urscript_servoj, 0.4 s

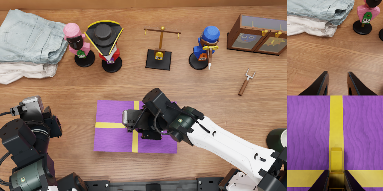R joints 47 85 50 -23 -21 -36, 203 52 116, 9 60 -79, 100 -5 7, 16. L joints 25 34 33 -34 12 8, 234 321 205, 81 15 -57, 19 -98 1, 22. Camera 34 33 899, 33 -1 -94, -2 -100 0
servoj([0.8166, 1.4893, 0.8805, -0.3961, -0.3615, -0.6242]) # right
rq_move(210) # right
servoj([0.4419, 0.6002, 0.5787, -0.6008, 0.2019, 0.1408]) # left
rq_move(194) # left

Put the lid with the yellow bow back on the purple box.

servoj([0.8075, 1.5022, 0.8710, -0.3826, -0.3672, -0.6370]) # right
rq_move(255) # right
